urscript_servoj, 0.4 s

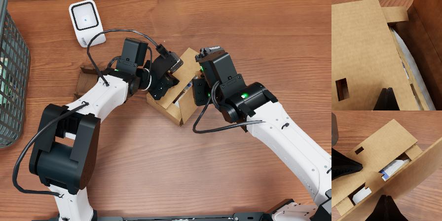R joints 28 88 66 -35 6 18, 359 -76 160, 56 17 -81, 19 -98 -8, 0. L joints -18 115 70 -12 36 21, 400 -2 78, 22 -72 -65, -83 -49 26, 0. Camera 31 32 901, 32 -1 -95, -3 -100 0
servoj([0.4894, 1.5336, 1.1448, -0.6135, 0.1119, 0.3084]) # right
rq_move(255) # right
servoj([-0.3150, 2.0045, 1.2280, -0.2058, 0.6295, 0.3715]) # left
rq_move(255) # left

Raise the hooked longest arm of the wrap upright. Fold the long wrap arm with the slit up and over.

servoj([-0.3171, 2.0057, 1.2271, -0.2141, 0.6075, 0.3672]) # left
